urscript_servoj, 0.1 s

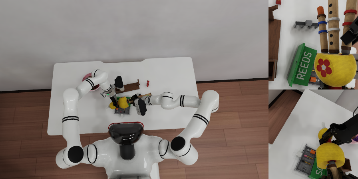R joints 55 66 -155 -110 -109 -27 146, 305 -26 190, 20 59 -78, 88 24 41, 16. L joints -79 -91 156 45 59 77 -133, 299 75 146, -31 -21 -93, -93 -14 35, 30. Camera 42 -31 1300, 30 -2 -95, -6 -100 0
servoj([0.9608, 1.1597, -2.7132, -1.9235, -1.9030, -0.4625, 2.5395]) # right
rq_move(187) # right
servoj([-1.3715, -1.5835, 2.7296, 0.7895, 1.0220, 1.3438, -2.3165]) # left
rq_move(132) # left

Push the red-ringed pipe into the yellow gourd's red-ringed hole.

servoj([0.9636, 1.1918, -2.7040, -1.9210, -1.9469, -0.4824, 2.5795]) # right
rq_move(255) # right
servoj([-1.3720, -1.5840, 2.7286, 0.7890, 1.0188, 1.3438, -2.3154]) # left
rq_move(255) # left
